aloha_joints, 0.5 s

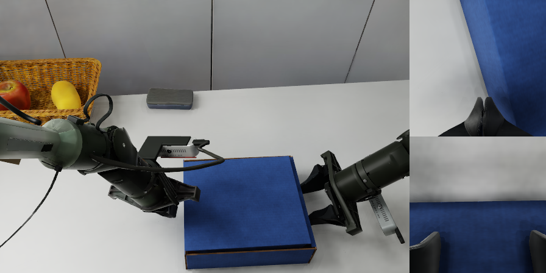R joints -4 116 -43 67 46 28, 271 -171 38, 0 68 -74, -100 0 1, 63. L joints -33 103 -48 -33 25 11, 273 83 57, 13 -33 -93, -27 -92 29, 0. Camera -85 41 652, 66 -3 -75, -5 -100 0
[-0.575, 1.796, -0.839, -0.570, 0.432, 0.199, 0.00, -0.067, 2.024, -0.745, 1.165, 0.802, 0.490, 0.64]

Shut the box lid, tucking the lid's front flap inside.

[-0.555, 1.781, -0.823, -0.555, 0.447, 0.182, 0.00, -0.069, 2.024, -0.746, 1.160, 0.795, 0.488, 0.64]
